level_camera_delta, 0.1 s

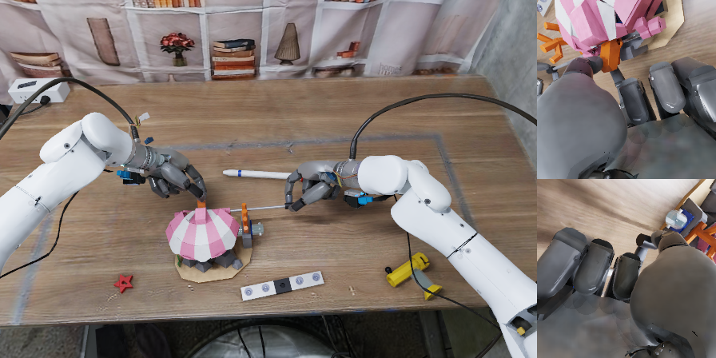R 48 792 477, -47 80 -37, 7 -39 -92, 12, tips -43 -153 230, -43 -173 230, -14 -138 140, 5 -143 133, 21 -150 124. L -146 768 479, 55 60 -58, -16 76 62, 12, tips -61 157 217, -61 177 217, -32 150 130, -10 154 129, 2 168 110. Camera 875, 0 82 57, 100 0 0

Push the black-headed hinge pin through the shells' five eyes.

R500500500500500500491r500500500 L500500500500500500493t500500500m500500500
